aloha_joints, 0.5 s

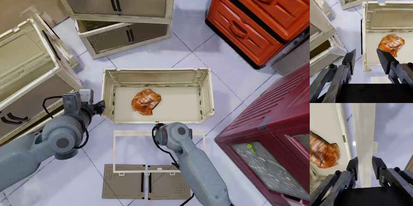R joints -44 74 -11 81 132 24 67, 430 -20 98, 12 28 -95, -98 -11 -16, 28. L joints 22 -36 34 -111 -108 22 -66, 513 218 293, 54 5 -84, 10 -99 0, 44. Camera 323 -36 1016, 27 3 -96, 9 -100 0
[0.385, -0.632, 0.602, -1.933, -1.889, 0.392, -1.152, 0.43, -0.767, 1.285, -0.196, 1.405, 2.311, 0.414, 1.164, 0.28]

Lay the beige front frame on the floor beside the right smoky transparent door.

[0.382, -0.631, 0.601, -1.935, -1.890, 0.395, -1.155, 0.43, -0.605, 1.428, -0.238, 0.926, 2.402, 0.289, 1.146, 0.00]
